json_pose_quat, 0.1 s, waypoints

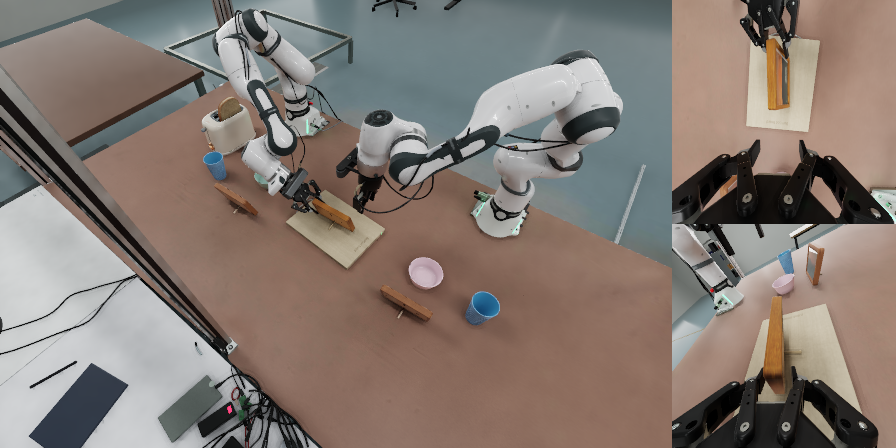R 407 -61 83, -25 72 -65, 94 1 -35, 45. L 393 141 226, -2 -5 -100, -100 -2 2, 66. Camera 1017 493 1056, -48 -37 -80, -60 80 -1
{"right": {"position": [0.407, -0.061, 0.083], "rotation": [0.388, -0.685, -0.597, -0.155], "gripper": 0.045}, "left": {"position": [0.393, 0.141, 0.226], "rotation": [0.027, 0.713, -0.700, 0.011], "gripper": 0.066}}

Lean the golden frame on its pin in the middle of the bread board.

{"right": {"position": [0.405, -0.062, 0.083], "rotation": [0.388, -0.683, -0.599, -0.154], "gripper": 0.064}, "left": {"rotation": [0.028, 0.713, -0.701, 0.012]}}
